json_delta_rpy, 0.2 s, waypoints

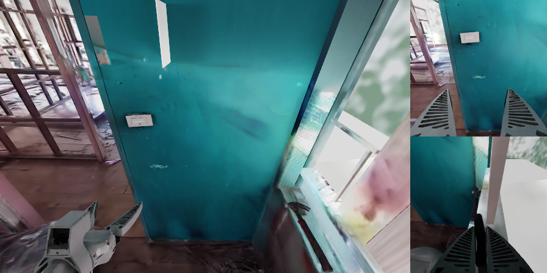R 141 -552 1025, 82 9 -56, 11 -99 0, 22. L 361 275 1200, 93 3 -36, 3 -100 -2, 119. Base. Camera 58 29 1644, 84 -1 -54, 0 -100 3

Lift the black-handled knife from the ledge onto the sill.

{"right": {"grip": 0.44}, "left": {"position": {"x": 10.0, "y": 0.0, "z": 0.0}, "rotation": {"roll": -2.6, "pitch": -0.2, "yaw": 0.5}, "grip": 0.66}, "base": {"forward": -0.3, "left": -0.4, "turn_left": 0.0}}
